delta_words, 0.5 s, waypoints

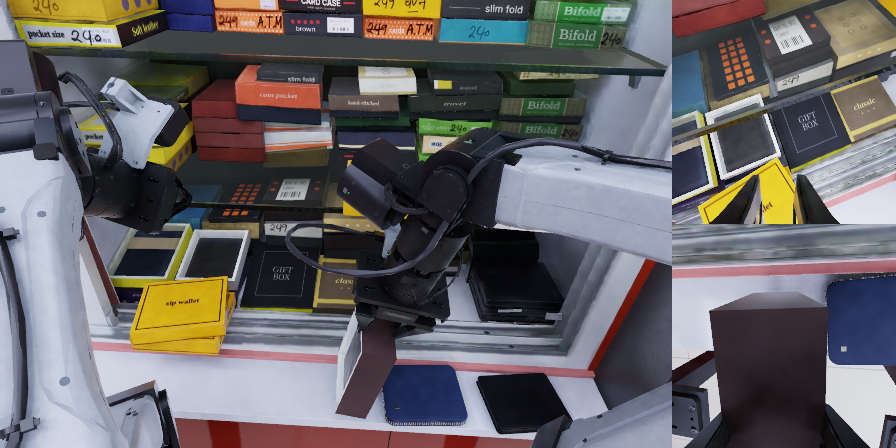R 60 385 361, -22 96 20, 97 23 -4, 40. L -185 253 435, 29 54 79, 92 6 -38, 18. Camera 538, 1 55 83, 100 -2 0

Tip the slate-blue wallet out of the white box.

R left 30 down 18 away 6 tipnear 1 cw 1 tipright 27 close 4 L left 46 up 15 away 7 tipaway 1 ccw 17 tipright 1 open 1
